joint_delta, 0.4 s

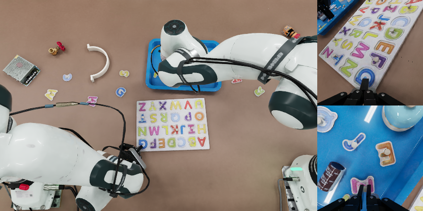R joints 64 42 -14 -99 15 141 103, 412 5 28, 1 1 -100, -87 -50 -1, 8. L joints -105 17 10 -154 107 139 -139, 90 133 22, 62 -36 -70, -74 -57 -36, 0. Camera -110 23 1043, 35 3 -93, 1 -100 -3

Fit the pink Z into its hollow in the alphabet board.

R504443500488474452394492 L501525497509504504490499
